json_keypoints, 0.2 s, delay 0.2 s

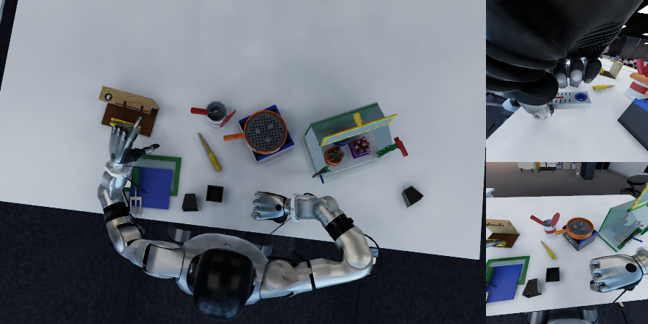R 169 -75 43, 6 8 -100, 21 -97 -7, 23, tips -11 -79 133, -12 -114 131, 0 -81 80, 14 -82 76, 29 -85 72. L 308 263 138, 72 -68 -17, 48 29 83, 88, tips -18 36 135, -21 148 127, -1 80 80, 14 84 74, 31 84 74. Camera 85 -33 1461, 14 3 -99, 20 -98 0
{"right": {"points": [162.6, -85.2, 162.0, 164.7, -54.4, 44.0, 173.9, -96.5, 41.1], "thumb": [-11.1, -79.0, 132.9], "index": [-11.7, -114.5, 130.9], "middle": [-0.1, -80.9, 80.2], "ring": [14.2, -82.1, 75.8], "little": [29.0, -84.7, 72.4]}, "left": {"points": [221.8, 344.0, 159.4, 333.6, 278.7, 183.0, 281.9, 247.1, 93.7], "thumb": [-17.6, 36.4, 134.8], "index": [-20.9, 148.1, 126.7], "middle": [-0.5, 80.4, 79.5], "ring": [14.3, 83.6, 74.1], "little": [30.7, 84.2, 74.4]}}

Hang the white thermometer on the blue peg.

{"right": {"points": [124.5, -152.9, 155.1, 190.0, -102.4, 67.6, 195.7, -121.1, 63.4], "thumb": [-11.3, -78.2, 133.2], "index": [-11.8, -114.9, 131.0]}, "left": {"points": [221.9, 344.0, 159.5, 333.6, 278.7, 183.0, 281.9, 247.1, 93.7]}}
